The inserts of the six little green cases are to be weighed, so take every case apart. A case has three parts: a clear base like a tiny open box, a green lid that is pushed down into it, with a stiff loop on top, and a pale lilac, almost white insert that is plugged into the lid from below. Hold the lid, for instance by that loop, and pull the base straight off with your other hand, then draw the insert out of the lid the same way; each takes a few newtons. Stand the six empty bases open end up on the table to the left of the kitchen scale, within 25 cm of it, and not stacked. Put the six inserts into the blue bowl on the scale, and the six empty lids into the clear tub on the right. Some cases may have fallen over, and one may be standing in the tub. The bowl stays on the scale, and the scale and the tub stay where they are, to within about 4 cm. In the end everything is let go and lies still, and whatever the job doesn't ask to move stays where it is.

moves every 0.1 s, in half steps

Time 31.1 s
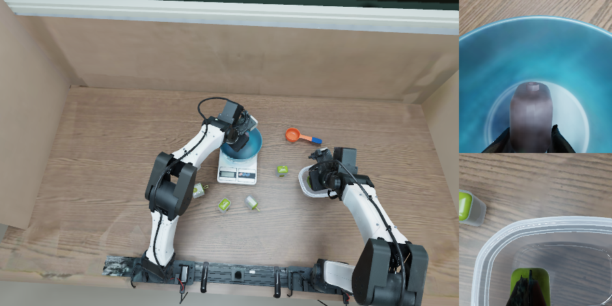C563 R573710332486588546597503522003 L510714370535588532567500426021

R505534488 L503548490492498501490
R505532488 L505548492492498501490
R505524494502504498498 L505544494492498501490
R506516502504504498498 L506542496494498500490
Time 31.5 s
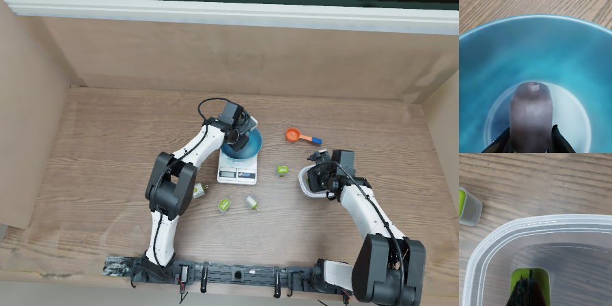C563 R573713332487587547597503522003 L510715370536588532567500426021

R506510504506504498498 L508538497
R506512498 L506538496494498498490
R503514492 L505540494494498500490
R503514490 L505540494492498501490
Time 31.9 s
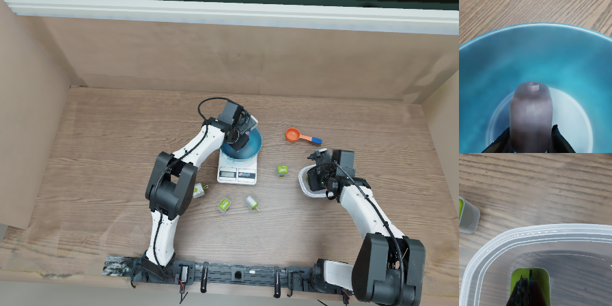C563 R573713334487586549597502522003 L510714371536587533567501426021

R503512490 L503542490492498501490
R503512490 L503542490492498501490
R503512490 L503536490492498501490
R503508492 L504522494494498500490
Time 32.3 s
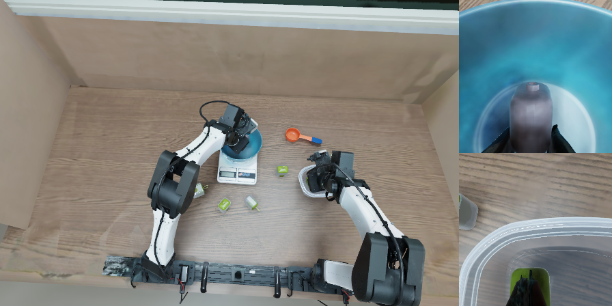C563 R573714333488587549598502521003 L510719370535588531567499426021

R504502496 L502508498
hold
hold
hold
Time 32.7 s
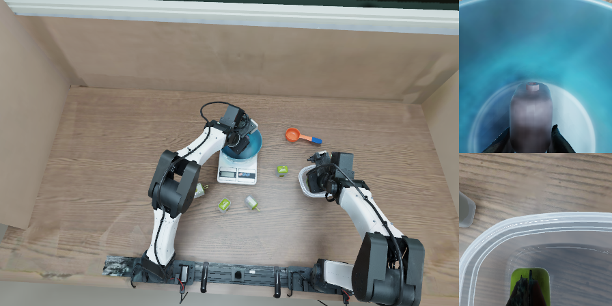C563 R574715332488587548598502521003 L510720370535589531568498427021

hold
hold
R500496502
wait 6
R500500500500500500515 L500498502500500500515
R500500500500500500515 L500498502500500500515
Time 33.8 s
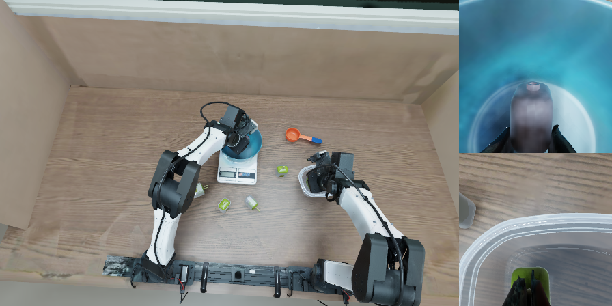C563 R574714333488587549598501521011 L510720370535589531568498427028

R500500500500500500511 L500498502500500500513
hold
hold
hold
